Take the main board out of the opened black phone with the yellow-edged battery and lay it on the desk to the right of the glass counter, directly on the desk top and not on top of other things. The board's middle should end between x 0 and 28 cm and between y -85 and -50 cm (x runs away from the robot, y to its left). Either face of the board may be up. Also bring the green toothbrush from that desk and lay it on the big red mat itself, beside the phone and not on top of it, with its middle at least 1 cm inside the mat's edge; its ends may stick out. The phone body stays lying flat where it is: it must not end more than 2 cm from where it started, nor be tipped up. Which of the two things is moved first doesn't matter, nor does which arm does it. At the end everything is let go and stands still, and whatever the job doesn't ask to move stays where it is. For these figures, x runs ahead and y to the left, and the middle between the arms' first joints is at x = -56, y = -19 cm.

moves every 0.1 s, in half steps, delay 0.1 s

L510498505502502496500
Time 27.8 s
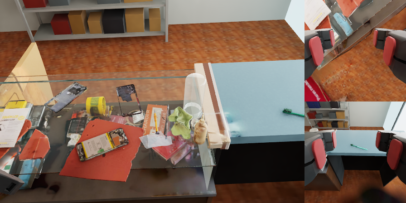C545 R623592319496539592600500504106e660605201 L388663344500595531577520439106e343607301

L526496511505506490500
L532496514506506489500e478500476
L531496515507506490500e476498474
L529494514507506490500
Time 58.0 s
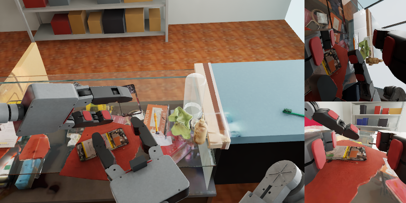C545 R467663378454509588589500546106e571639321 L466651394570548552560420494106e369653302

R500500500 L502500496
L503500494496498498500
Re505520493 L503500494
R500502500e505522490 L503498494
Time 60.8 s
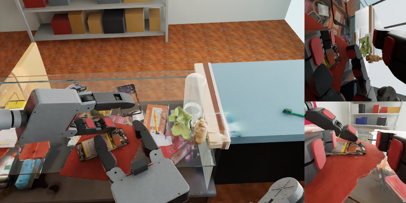C545 R468666377455509589589501545106e575650317 L468655390570550551558419499106e369655301

R500502500
R500502500 L500502500
R500502500 L500504500
R500502500 L500504500
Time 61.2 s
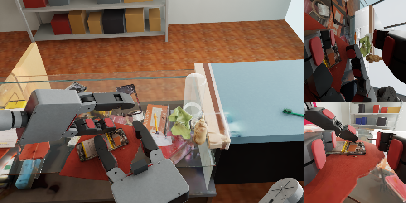C545 R468666378455509589589500545106e575650317 L468655390570550551558419499106e369655301

L501504499
Re502510493
Re503510494
hold
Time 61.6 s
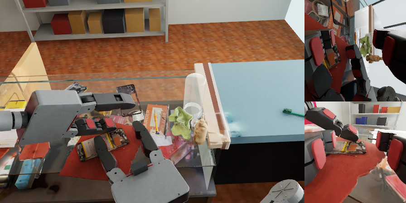C545 R468667377455509589589501545106e575651316 L468655390570549551558419499106e369656300

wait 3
L500500497
L502500496
L502502496
L500500497
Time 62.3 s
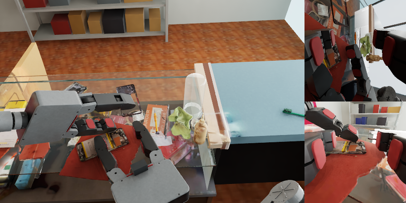C545 R468667377455509589589501545106e575651316 L468655390570549551558419498106e369656300

L500500497
L503498497
L501496499
L500494497
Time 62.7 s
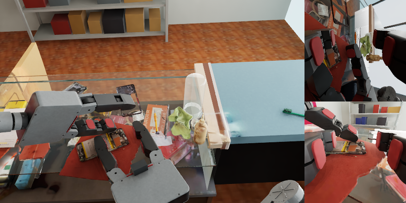C545 R468667377455509589589501545106e575651316 L468655389570550551558419498106e369656300

L502494496
L502492496
L501490499
L501488499
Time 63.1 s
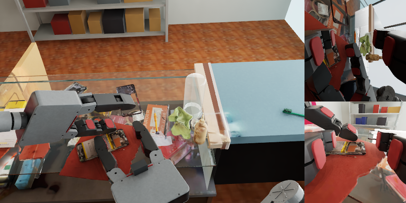C545 R468667377455509589589501545106e575651316 L468654389570550551558419499106e369655301

L502486496
L502486496
L503486494
L503486494
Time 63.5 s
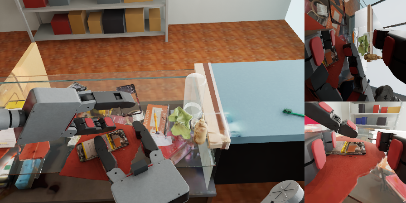C545 R468667377455509589589501545106e575651316 L468651388570550551558419499106e369654302

L503486494
L503488494
L502490496
L501496499
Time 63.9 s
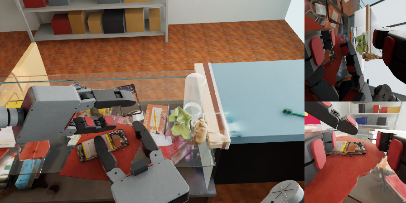C545 R468667377455509589589501545106e575651316 L469649387570550551558419499106e370652304

hold
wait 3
R501500499 L496504504
R502502496 L493510510
R502502496 L492512512
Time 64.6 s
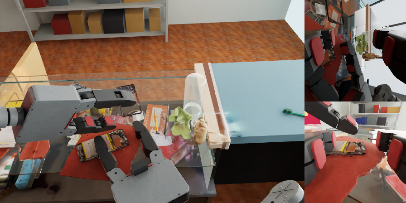C545 R468667377455509589589501545106e575651316 L469649387570550551559419499106e370652304

R500500497 L494508508
R500500497 L495508507
R502500496 L495510507
R502500496 L494510505
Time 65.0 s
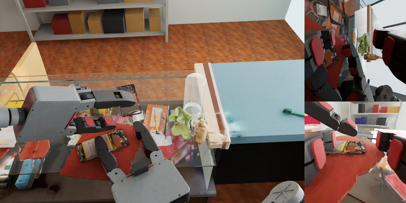C545 R468667377455509589589501545106e575652316 L468651389570550551559419499106e369653303

R502500496 L494508505
L497506503
R500500497e502512493 L499506499
R500502497e503512492 L500506497
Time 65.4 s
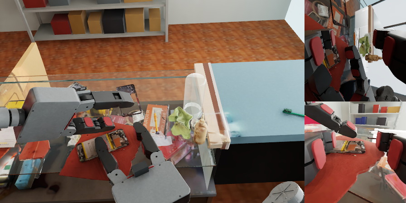C545 R468667376455509589589501545106e575652316 L467653389570550551559419499106e369654302

L502506496
L500504497
R500502500 L500506500
L500506500
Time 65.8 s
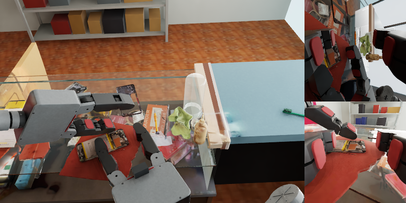C545 R468667376455509589589501545106e576654315 L467654389570550550558419499106e369655301

R500502500 L500504500
R500504500 L501504499
R500504500 L500504500
L500504500
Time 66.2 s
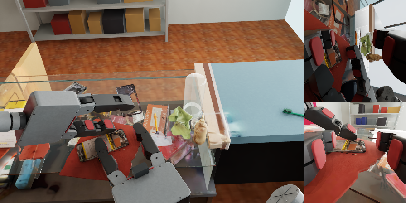C545 R468667376455509589589501545106e576654315 L467655389570550551558419499106e369656300

hold
L500502497
hold
L500502497
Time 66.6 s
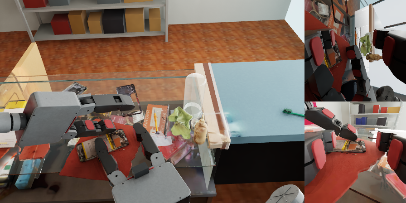C545 R468667376455509589589501545106e576654315 L468655389570550551558419499106e369656300

L502502496
L503500494
Re500508494 L502500496
Re502508493 L502502496
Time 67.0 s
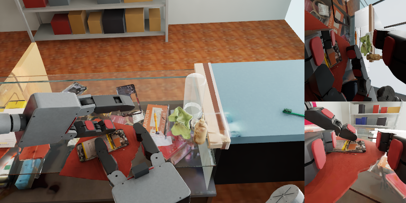C545 R468667376455509589589501545106e576654315 L467655388570549551559419498106e369657300

L502502496
hold
Le508506500
Le508506500
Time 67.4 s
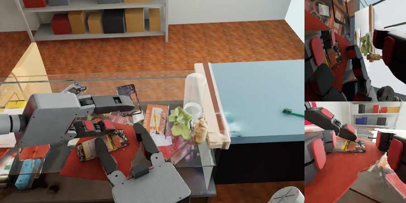C545 R468667376455509589589501545106e576655314 L467655388570549552559419498106e369657299

hold
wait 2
L501498499
L501496499
L501496499
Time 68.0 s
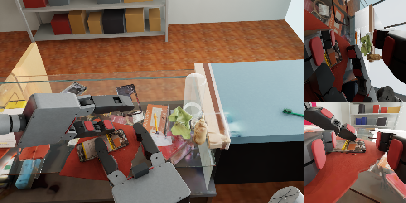C545 R468667376455509589589501545106e576655314 L467655388570550552559419498106e370657300

L501494499
L501492499
L501492499
L501492499
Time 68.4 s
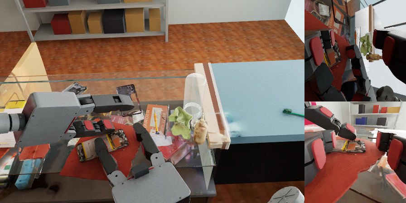C545 R468667376455509589589501545106e576655314 L467654388570550552559419499106e370656300

L502490496
L501494499
hold
hold
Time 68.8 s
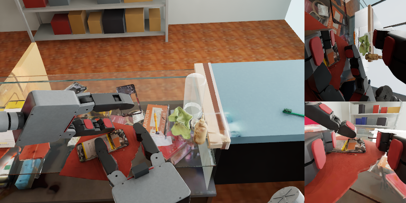C545 R468667376455509589589501545106e576655314 L467653388570550552559419498106e370655301

hold
L501494499
L502490496
L502488496
L502490496
L502490496
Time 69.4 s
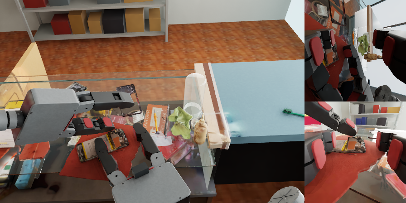C545 R468667376455509589589501545106e576655314 L468651387570550552559419498106e370654302

L502488496
L503488494
L503488494
L503494497
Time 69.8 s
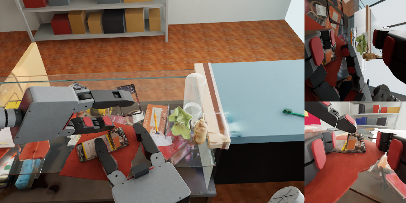C545 R468667376455509589589501545106e576655314 L468648386570550552559419498106e370653303

hold
hold
hold
R500498500500500500495
R499496499500500500495
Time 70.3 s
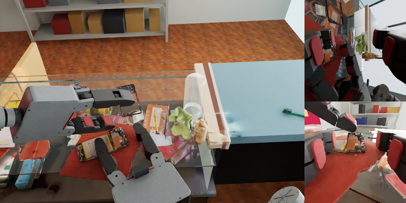C545 R468667376455509589589501545100e576655314 L468648386570549552558419499106e370652304

R499496499501500499493 L500500497
R499496501500500500493
R497496500499500501493
R497498500500500500493
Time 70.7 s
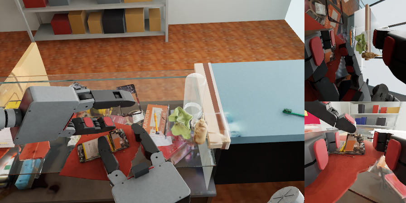C545 R468667376456509589590500545084e576655314 L469648385570550551558419499106e370652304

R499498501501500501493 L500500500
R499498501500500503493
R499498501499500501493 L500500500
R499496501500500500493 L500500500
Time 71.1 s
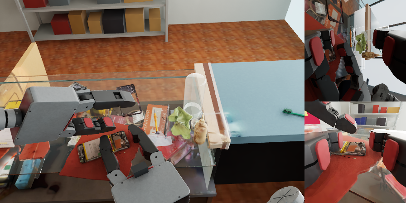C545 R468667376456509589589500545067e576655314 L469648385570550551558419499106e370653304

R499498501501500501493
R497498503501500501493
R497498503500500500493
R497498503499500501493
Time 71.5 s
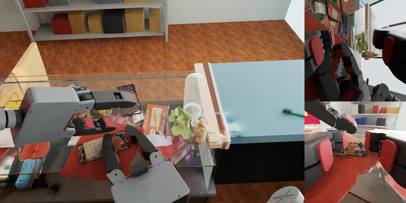C545 R468667377456509589590500545042e576655314 L469648385570550551558419499106e370653304

R498496504500500503493
R498498504500500500493
R497496503
R497498503500500503493
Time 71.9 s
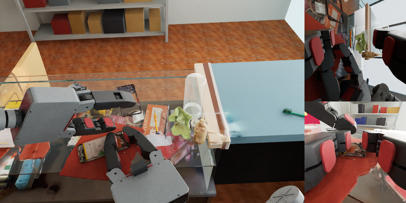C545 R468667378456509589590500544036e576654314 L469648385570550551558419499106e370653304

R497498503500500503493
R499496501499500501494 L500498500
R499496501500500500495 L499498501
R497498500500500500496 Le510506502
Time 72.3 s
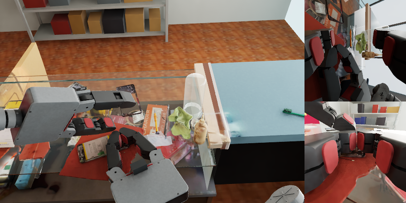C545 R468667378456510589590500544012e576654314 L469648385570550551558419499106e371653304

R499498499500500503495 Le511506500
R500498500500500503496
hold
hold
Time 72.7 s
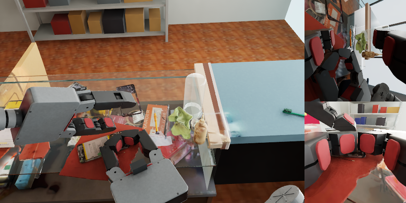C545 R467667378456509589590500544001e576654315 L469648385570550551558419499106e372653304

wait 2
R502496496500500500515 L500502503
R502496493500500500515 L497500506
R505498490500500500540 L497500506
R506498489500500500538 L498502504
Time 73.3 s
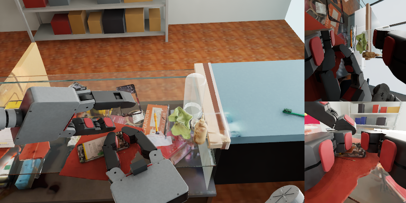C545 R468667378456509589590500544031e576654314 L469649385570550551559419499106e372653304

R506498489500500500508 L498500504
R507498493500500500540 L498502504
R509500495500500500540 L498504504
R509500495500500500507 L498502504
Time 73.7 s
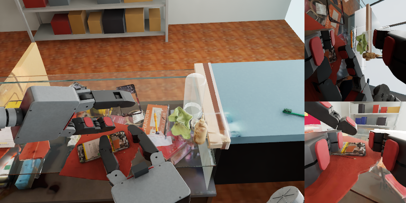C545 R469666375455509589589501545075e576655314 L468649386570550551559419499106e372653304

R507500496500500500512
R503500497 L500502500
R504500499500500500531 L499502501
R507500499500500500535 L499502501
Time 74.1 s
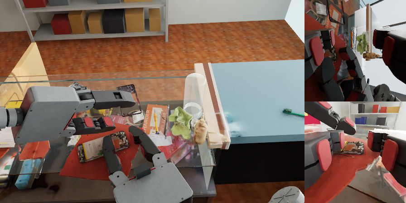C545 R470666375455510589589501545085e577655314 L468650386570550551559419499106e372653304

R507500499500500500507 L500502503
R506498500 L500504503
R506500500
R504500499 L500502500
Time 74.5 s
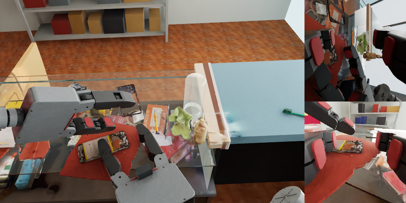C545 R471667374455510589589501545106e578655314 L468650387570550550559419499106e372654304

hold
R503500500 L500502500
R506500500
R507500502 L500502500
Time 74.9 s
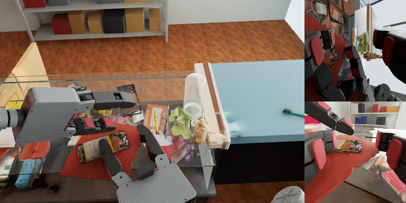C545 R472667374455510589589501545106e578655314 L468651387570550550559419499106e372654303

R504500502 L500504500
R504500502
hold
R504500502 L500502500
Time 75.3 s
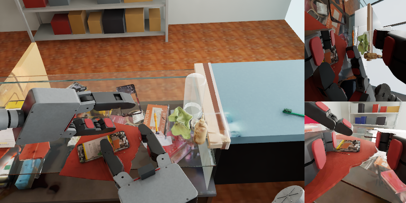C545 R473667374455510589589501545106e579655315 L468651387570550550559419499106e372655303

R504500502 L500504500
hold
hold
hold
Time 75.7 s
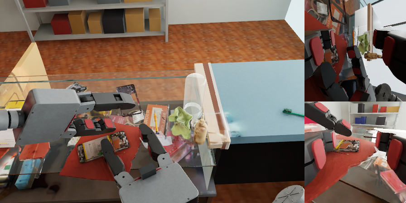C545 R473667375455510589589501545106e580655315 L468652387570550550559419499106e372655303

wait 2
R502502496 L500502500
R503504494 L501502499
R503502494 L502504496
R503504494 L502506496
R500504497 L502506496
